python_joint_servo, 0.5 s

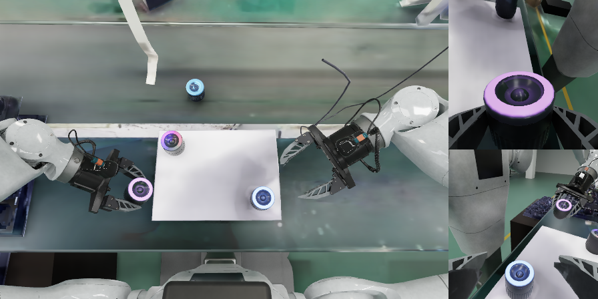R joints -122 30 103 -104 91 -30 89, 251 -161 268, -47 81 -34, 86 50 0, 78. L joints 104 58 -70 -120 -85 -27 -64, 221 198 184, -26 -66 -71, -96 11 25, 57. Camera 150 -7 847, 27 0 -96, 1 -100 0
right.servo_j([-2.132, 0.531, 1.806, -1.810, 1.596, -0.516, 1.558])
right.gripper.move(0.078)
left.servo_j([1.811, 1.019, -1.216, -2.093, -1.489, -0.467, -1.117])
left.gripper.move(0.057)

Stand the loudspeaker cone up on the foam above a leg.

right.gripper.move(0.079)
left.servo_j([2.003, 0.827, -1.352, -2.054, -1.394, -0.627, -1.059])
left.gripper.move(0.016)
